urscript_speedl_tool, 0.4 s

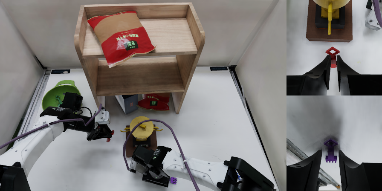R 103 817 138, 1 100 -1, 25 0 97, 32. L -125 696 286, 86 50 3, 8 -8 -99, 11. Camera 831, 1 83 56, 100 -2 0

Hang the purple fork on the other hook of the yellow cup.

speedl(in_tool([0.000, 0.000, 0.000, 0.00, 0.00, 0.00]), a=5) # right
rq_move(162) # right
speedl(in_tool([-0.005, -0.002, 0.013, 0.00, 0.00, 0.01]), a=5) # left
rq_move(255) # left
